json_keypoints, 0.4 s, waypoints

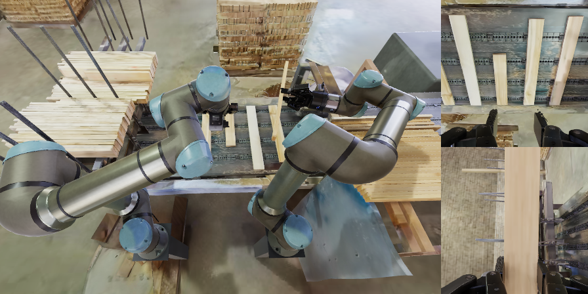R 517 -298 428, 29 96 0, 0 0 -100, 37. L 384 -19 475, 49 -1 -87, 2 100 1, 44. Camera -119 -33 1041, 53 1 -85, -2 -100 -2
{"right": {"points": [482.9, -413.1, 427.6, 517.4, -298.3, 456.4, 517.5, -298.1, 399.7]}, "left": {"points": [324.5, -18.6, 579.9, 384.4, 12.6, 475.7, 382.9, -51.4, 475.3]}}

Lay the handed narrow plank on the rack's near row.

{"right": {"points": [498.3, -279.6, 428.0, 511.8, -160.5, 438.5, 511.8, -160.4, 418.5]}, "left": {"points": [322.7, -84.1, 578.4, 383.8, -53.4, 474.8, 381.6, -116.8, 474.2]}}
